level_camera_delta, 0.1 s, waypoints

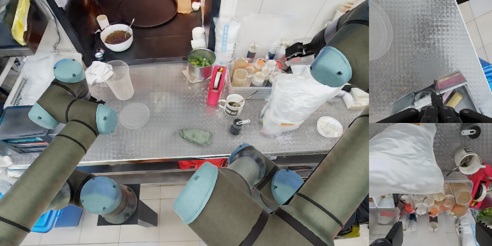R 372 501 523, -1 87 50, -100 0 -2, 88. L -419 727 440, -27 96 7, -43 -5 -90, 0. Camera 920, -2 87 49, 100 2 0

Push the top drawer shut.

R500500500500500500501 L517503490505490508501
